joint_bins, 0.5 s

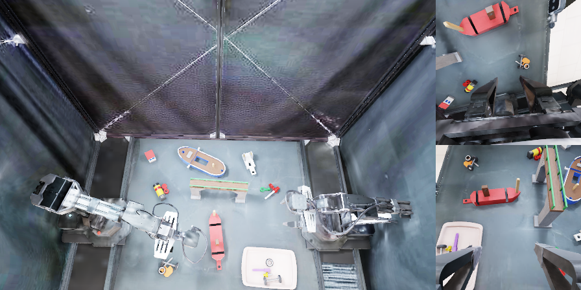R joints -2 -55 43 0 59 0, 1 -243 259, 1 66 -76, 100 -1 1, 65. L joints -15 -11 19 -2 75 -6, -89 165 193, -6 -10 -99, -99 16 4, 52. Camera -222 6 1251, 44 0 -90, 2 -100 1

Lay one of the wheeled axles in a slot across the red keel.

128 128 128 128 128 128 255 115 173 106 125 128 122 205
